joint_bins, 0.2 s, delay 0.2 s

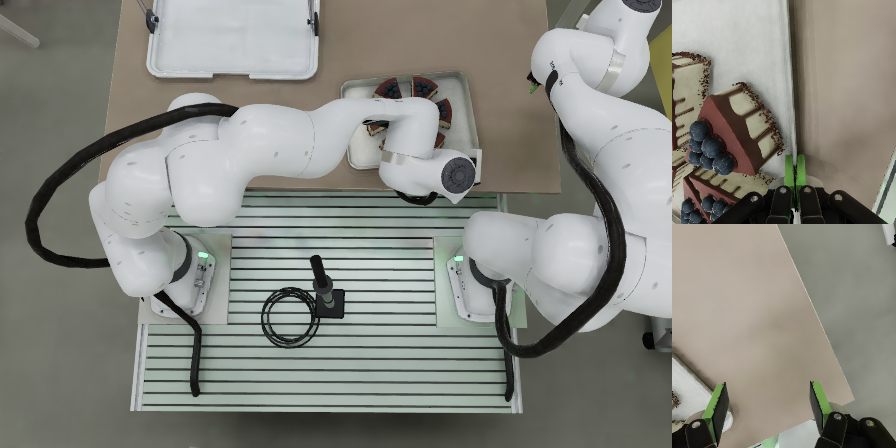R joints -10 -30 -6 -149 -3 120 16, 366 -509 142, 0 0 -100, -46 -89 0, 74. L joints -63 29 -15 -99 40 124 -16, 240 -222 16, 40 6 -92, -91 -12 -40, 5. Camera -168 -22 1148, 21 1 -98, 2 -100 0

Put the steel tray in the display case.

128 128 128 128 128 128 128 215 128 124 127 129 125 124 131 0
